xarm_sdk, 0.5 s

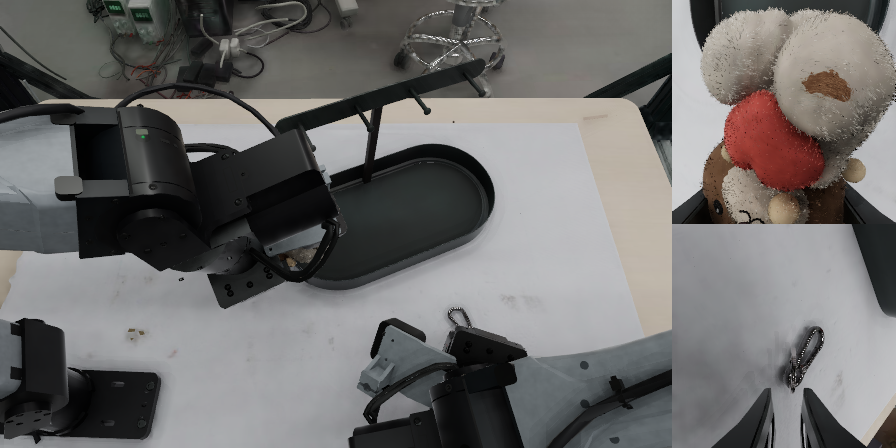R 64 -128 37, 61 -12 -78, 75 -24 62, 17. L 149 101 101, 39 -5 -92, -83 -44 -33, 52. Camera -80 -1 554, 50 3 -86, 4 -100 -1
right.set_servo_cartesian([64.0, -127.7, 36.6, 141.7, -3.6, 74.8])
right.set_gripper_position(149)
left.set_servo_cartesian([148.6, 100.7, 100.7, -160.0, -12.4, -66.8])
left.set_gripper_position(454)

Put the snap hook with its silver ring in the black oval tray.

right.set_servo_cartesian([74.4, -129.8, 27.9, 141.7, -3.6, 74.1])
right.set_gripper_position(146)
left.set_servo_cartesian([148.4, 100.7, 100.8, -160.0, -12.3, -66.7])
left.set_gripper_position(426)
